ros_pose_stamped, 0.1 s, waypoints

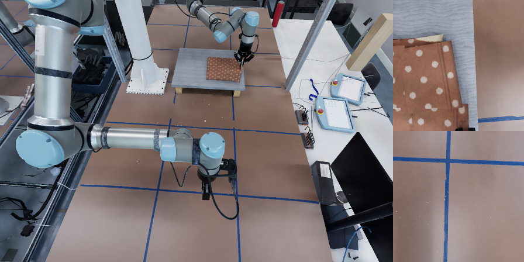R 430 -835 190, -5 -7 -100, 3 -100 7, 87. L 645 33 146, 0 0 -100, 100 -5 0, 11. Camera 418 -1121 1002, -4 57 -82, 100 7 0
right_pose: {position: {x: 0.4303, y: -0.8351, z: 0.1899}, orientation: {x: 0.999, y: 0.013, z: -0.025, w: 0.033}}
right_gripper: {position: 0.0874}
left_pose: {position: {x: 0.6452, y: 0.0329, z: 0.1455}, orientation: {x: -0.726, y: -0.688, z: 0.003, w: 0.000}}
left_gripper: {position: 0.0110}

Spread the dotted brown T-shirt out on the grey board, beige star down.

left_pose: {position: {x: 0.6385, y: 0.0332, z: 0.1703}, orientation: {x: -0.727, y: -0.686, z: -0.003, w: 0.006}}
left_gripper: {position: 0.0003}
